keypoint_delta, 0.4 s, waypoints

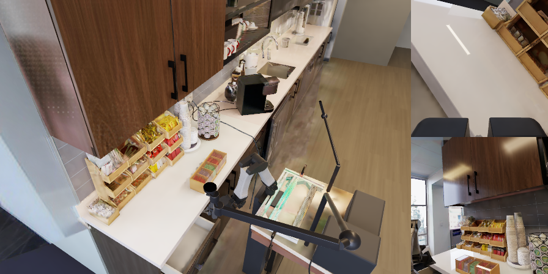R -9 1302 999, -93 37 9, -16 -61 78, 0. Camera 1369, 0 60 80, 100 0 0

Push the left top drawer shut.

R491537372519532484508525469
